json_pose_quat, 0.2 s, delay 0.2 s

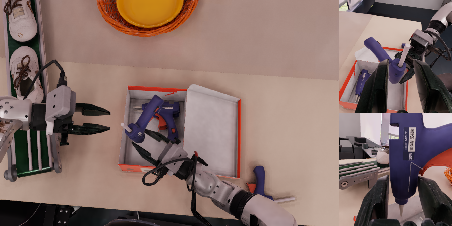R 285 63 178, 43 90 9, 89 -44 11, 30. L 278 124 302, 17 -93 -33, -97 -21 8, 24. Camera 78 -32 1002, 32 5 -95, 14 -99 0
{"right": {"position": [0.285, 0.063, 0.178], "rotation": [0.357, -0.550, -0.389, -0.648], "gripper": 0.030}, "left": {"position": [0.278, 0.124, 0.302], "rotation": [0.389, 0.648, -0.495, 0.429], "gripper": 0.024}}

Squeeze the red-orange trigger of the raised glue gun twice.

{"right": {"position": [0.290, 0.005, 0.211], "rotation": [0.366, -0.441, -0.479, -0.665], "gripper": 0.000}, "left": {"position": [0.285, 0.077, 0.307], "rotation": [0.499, 0.651, -0.459, 0.343], "gripper": 0.065}}
